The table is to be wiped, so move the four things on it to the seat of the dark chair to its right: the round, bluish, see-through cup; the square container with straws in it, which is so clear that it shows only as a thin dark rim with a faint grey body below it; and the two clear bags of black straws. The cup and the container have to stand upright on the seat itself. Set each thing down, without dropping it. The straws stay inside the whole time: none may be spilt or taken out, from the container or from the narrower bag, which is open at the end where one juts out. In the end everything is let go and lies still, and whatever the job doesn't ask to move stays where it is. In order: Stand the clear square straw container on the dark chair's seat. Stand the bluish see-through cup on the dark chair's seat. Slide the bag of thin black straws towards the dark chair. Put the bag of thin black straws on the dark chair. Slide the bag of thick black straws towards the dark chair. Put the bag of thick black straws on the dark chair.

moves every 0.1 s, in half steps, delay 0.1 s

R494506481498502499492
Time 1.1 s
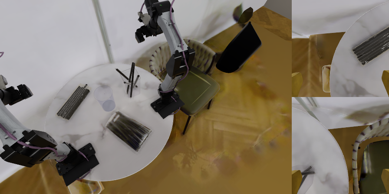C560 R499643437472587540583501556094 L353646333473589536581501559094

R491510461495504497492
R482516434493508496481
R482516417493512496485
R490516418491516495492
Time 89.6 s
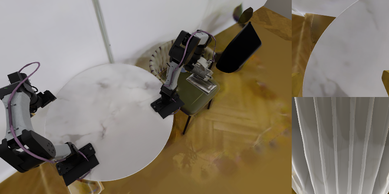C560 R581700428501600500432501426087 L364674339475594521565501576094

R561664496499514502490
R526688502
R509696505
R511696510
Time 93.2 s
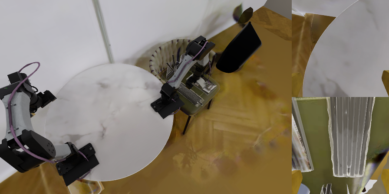C560 R594747428504600503426505433094 L364674339475594521565501576094

R475324478491502509500
R479334480494502508500
R479344480494502508500
R475380478494502508500
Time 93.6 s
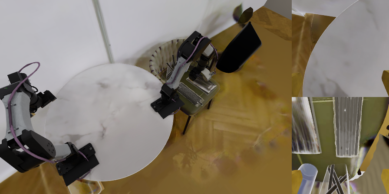C560 R594721428503600502426504433094 L364674339475594521565501576094

R473406477492500507500
R477442479495500506500
R481464484495502504500
R489474490
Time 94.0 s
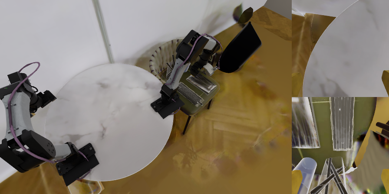C560 R591709426500600499426500433094 L364674339475594521565501576094

R496476495
R501476498
R502476501
R502478501503502495500
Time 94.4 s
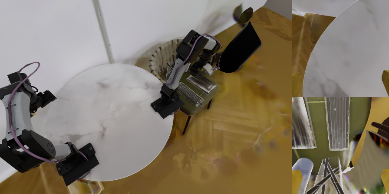C560 R590709425498600498426497433094 L364674339475594521565501576094

R502482501
R502492501
hold
hold
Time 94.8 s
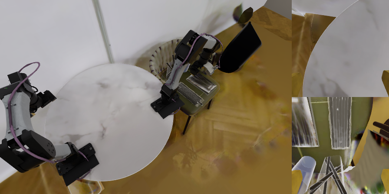C560 R590706426500600500425500433094 L364674339475594521565501576094

hold
hold
hold
hold
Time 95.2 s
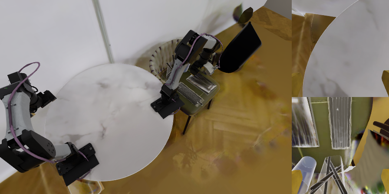C560 R591706426500600500425500434094 L364674339475594521565501576094

hold
hold
hold
hold
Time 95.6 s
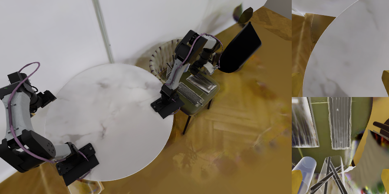C560 R591706426500600499425500434094 L364674339475594521565501576094

hold
hold
hold
hold
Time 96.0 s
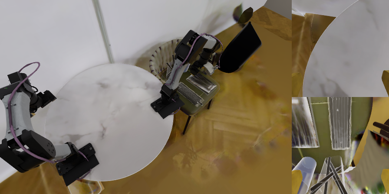C560 R591706425501600499425500434094 L364674339475594521565501576094

hold
hold
hold
hold
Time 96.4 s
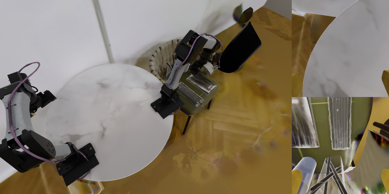C560 R591706425501600499425500434094 L364674339475594521565501576094

done
